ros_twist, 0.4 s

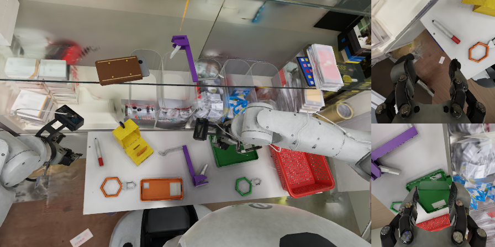R 368 -103 114, 16 11 -98, 97 -22 14, 59. L 324 384 126, 29 -23 -93, -62 -79 0, 62. Camera 139 197 855, 34 -23 -91, -7 -97 22

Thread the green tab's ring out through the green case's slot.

right_twist: {linear: {x: -0.013, y: -0.143, z: -0.019}, angular: {x: -0.27, y: 0.16, z: 0.36}}
right_gripper: {position: 0.055}
left_twist: {linear: {x: 0.000, y: 0.000, z: 0.000}, angular: {x: 0.00, y: 0.00, z: 0.00}}
left_gripper: {position: 0.062}
